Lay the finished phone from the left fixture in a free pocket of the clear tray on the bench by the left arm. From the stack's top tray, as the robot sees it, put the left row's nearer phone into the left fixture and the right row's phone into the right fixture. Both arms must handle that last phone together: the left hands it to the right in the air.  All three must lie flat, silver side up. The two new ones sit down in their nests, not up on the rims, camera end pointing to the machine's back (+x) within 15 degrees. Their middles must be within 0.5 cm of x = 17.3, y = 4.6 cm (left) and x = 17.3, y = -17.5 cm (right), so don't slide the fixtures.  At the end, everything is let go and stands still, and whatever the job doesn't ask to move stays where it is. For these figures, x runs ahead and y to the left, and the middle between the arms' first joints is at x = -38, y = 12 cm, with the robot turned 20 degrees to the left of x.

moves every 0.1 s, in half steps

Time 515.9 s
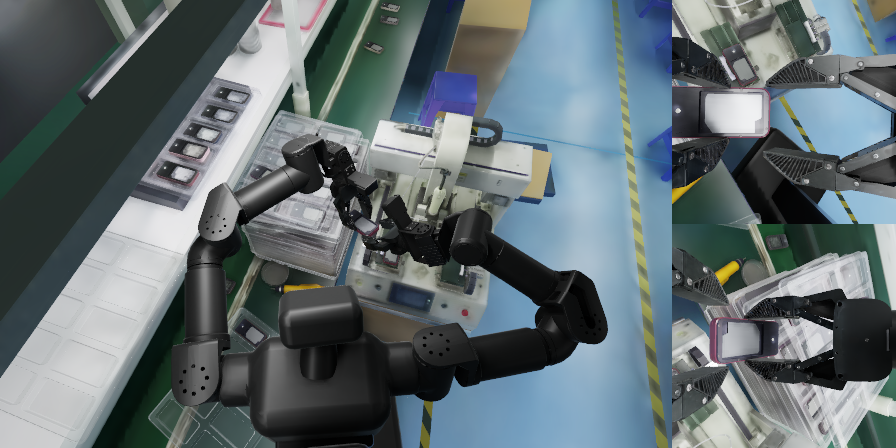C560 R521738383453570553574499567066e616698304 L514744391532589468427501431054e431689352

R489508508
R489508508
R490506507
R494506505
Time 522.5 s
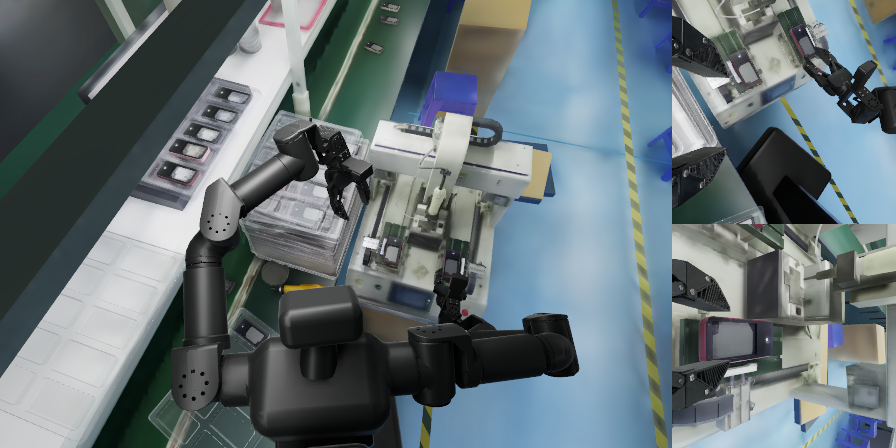C560 R596811379524550583596500473054e616715294 L511734394532589468427501431075e433682351

R498504497
R498502497
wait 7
R503502500
R506506501
R511510502
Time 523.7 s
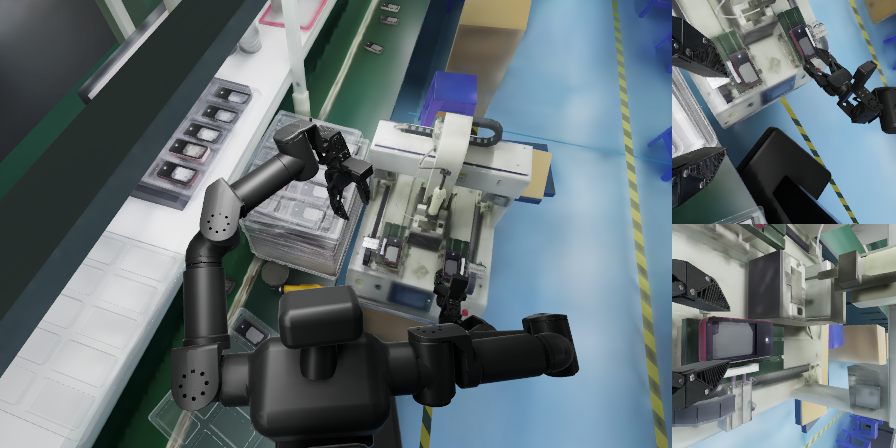C560 R596811379524550583596500473054e616716294 L511734394532589468427501431075e433682351

R510514503
R507516502500502500490
R506516501
R506514501
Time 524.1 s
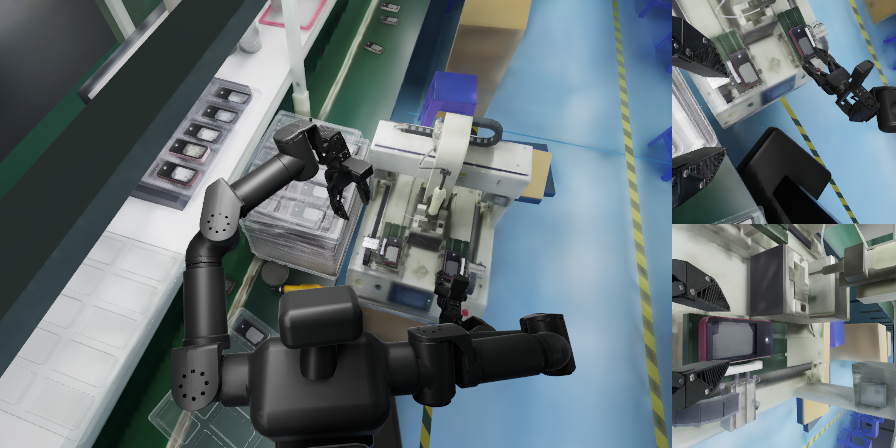C560 R597814379524550583596500472054e615717295 L511734394532589468427501431075e433682351

R506512501
R501512502
R500510500
R500508500
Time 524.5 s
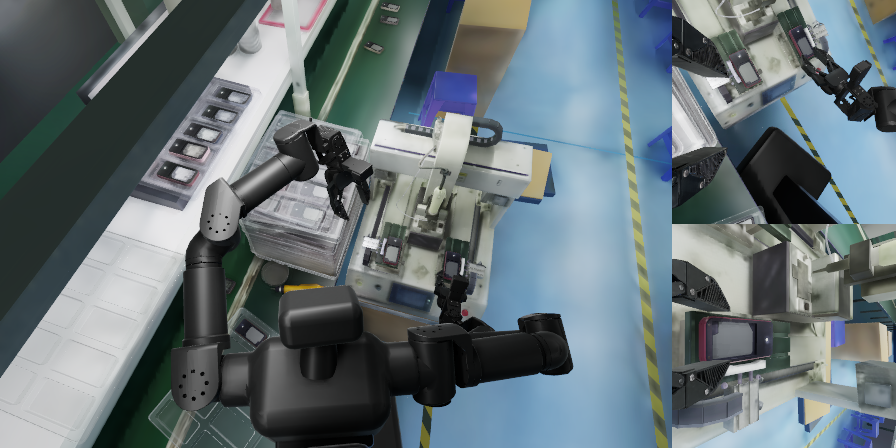C560 R598816379524550583596500472054e615719295 L511734394532589468427501431075e433682351

R502506499
hold
hold
hold
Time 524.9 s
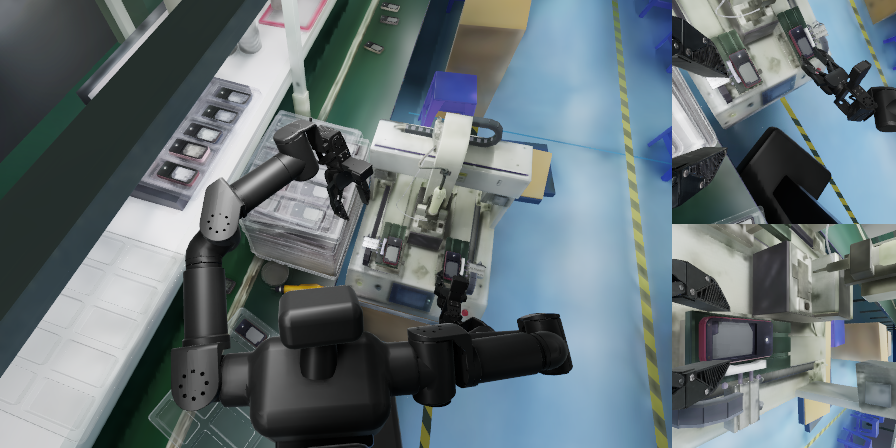C560 R598816379524550583596500472054e615719295 L511734394532589468427501431075e433682351

R500502500497500500517
R500502500497500500517
R500500500500500500514
R501498502500500500506
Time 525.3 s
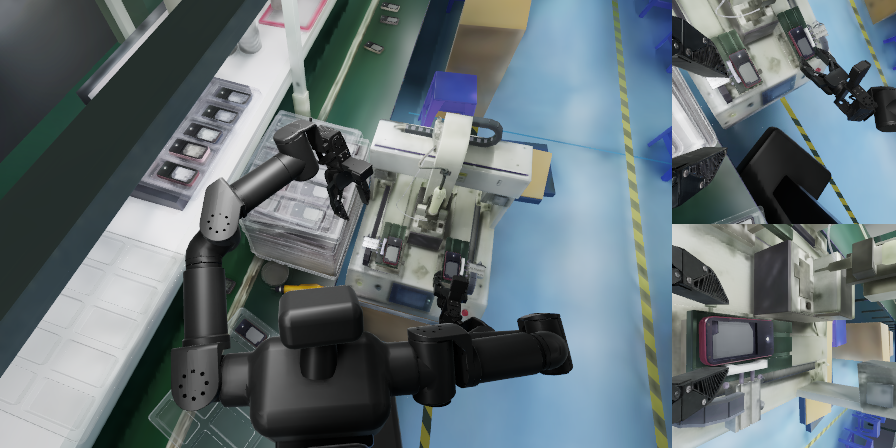C560 R598816379524550583596500472068e615719295 L511734394532589468427501431075e433682351

hold
hold
hold
hold
R499492498
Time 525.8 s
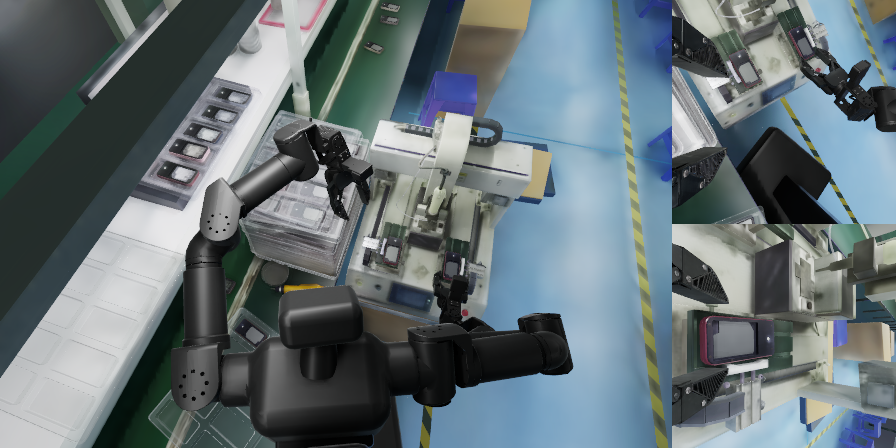C560 R598816379524551583596500472069e615718295 L511734394532589468427501431075e433682351

R498486494
R494472479
R490460467
R488460454
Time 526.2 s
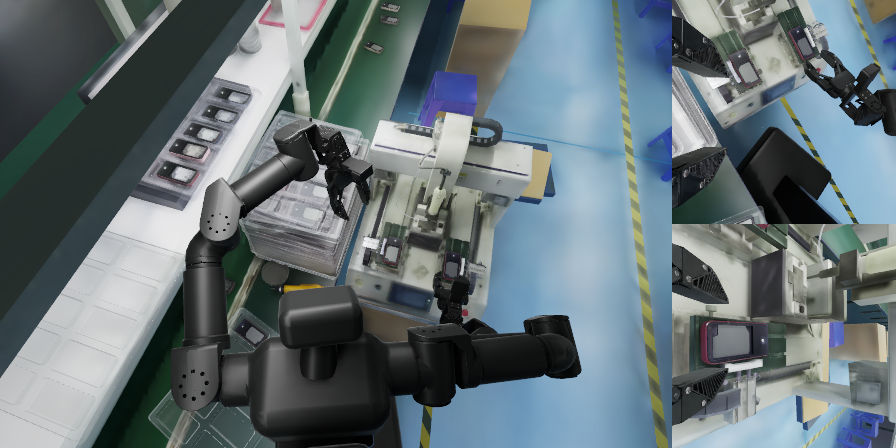C560 R596811376524550583596500472069e616715293 L511734394532589468427501431075e433682351

R487460450
R490472457
R496482468
R498492481
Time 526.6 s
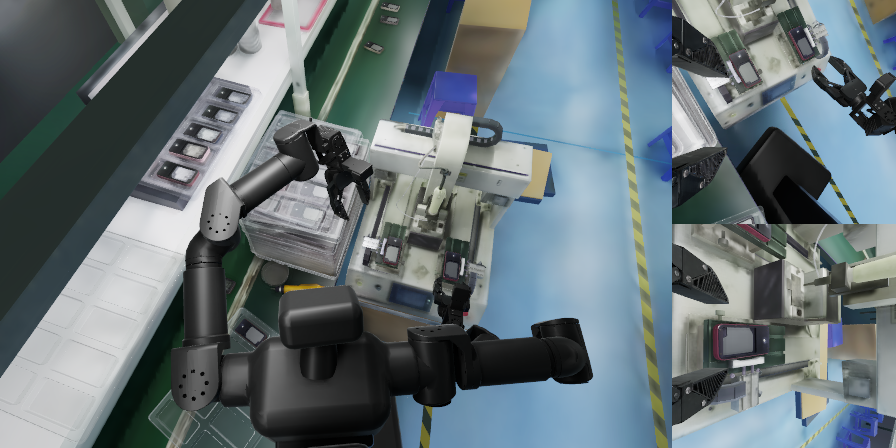C560 R594804368524550583596500472069e618709289 L511734394532589468427501431075e433682351

R501500492
R500502497
R500502497
R500502497
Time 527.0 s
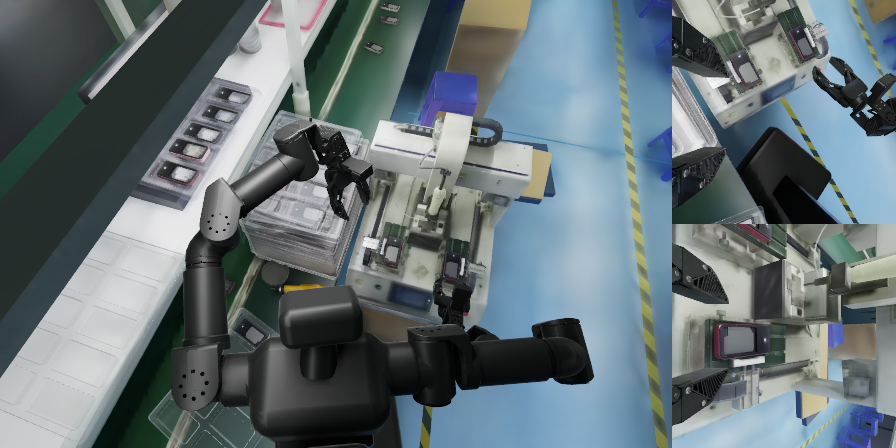C560 R594804367524550583596500472069e618709289 L511734394532589468427501431075e433682351

R500502497
hold
hold
hold
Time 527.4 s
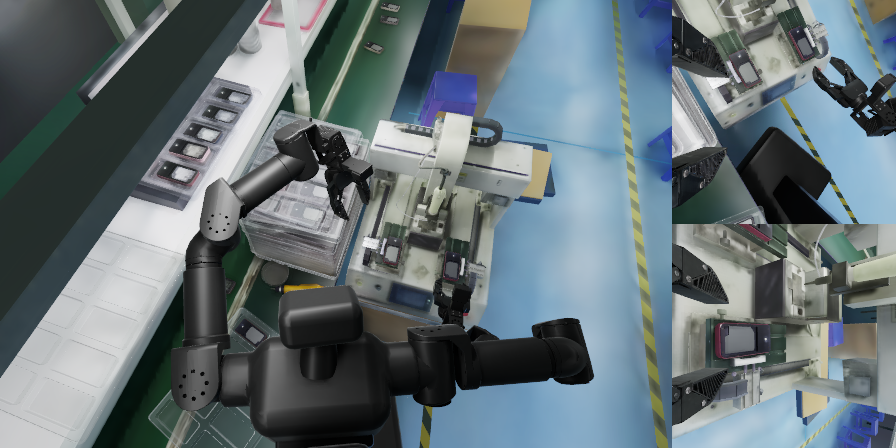C560 R594804367524551583596500472069e618709289 L511734394532589468427501431075e433682351

hold
hold
hold
hold
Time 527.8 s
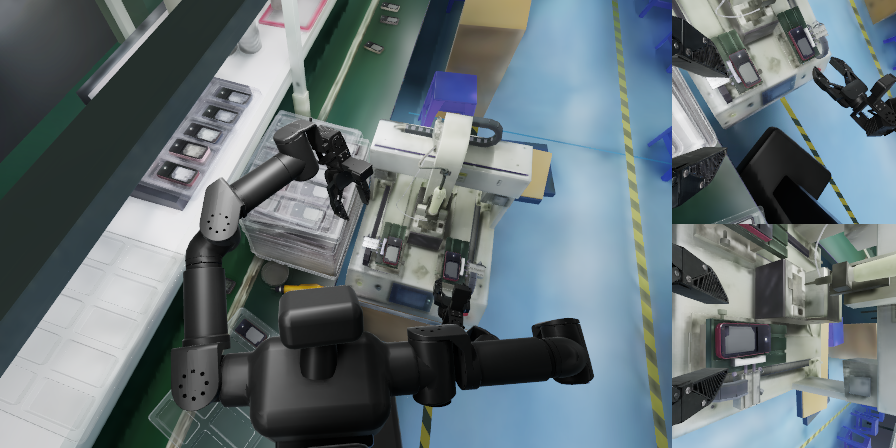C560 R594804367524551583596500472069e618709289 L511734394532589468427501431075e433682351

done
